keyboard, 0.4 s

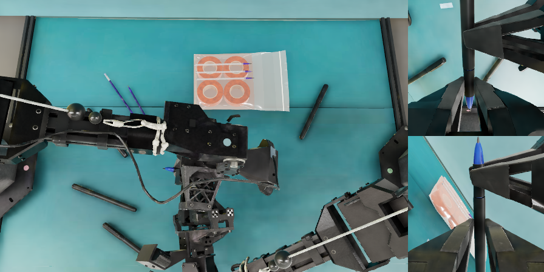R -11 696 134, -9 -8 99, 49 -87 -2, 9. L -42 672 145, -39 92 3, -6 0 -100, 6. Camera 801, 0 95 30, 100 0 0

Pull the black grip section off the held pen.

R> x9 L> a25 r15 w1 x6
